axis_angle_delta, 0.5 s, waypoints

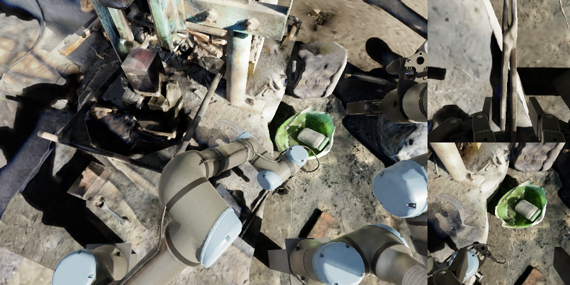R 373 -423 626, 46 -1 -89, -1 -100 1, 87. L 295 -277 82, -16 13 -98, -63 -78 0, 41. Camera 38 -8 1179, 41 -2 -91, -3 -100 1

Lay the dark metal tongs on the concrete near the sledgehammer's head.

left position: -2.0 1.4 -6.2; rotation: 0.84 0.47 -0.27 0.2; gripper: 4.1
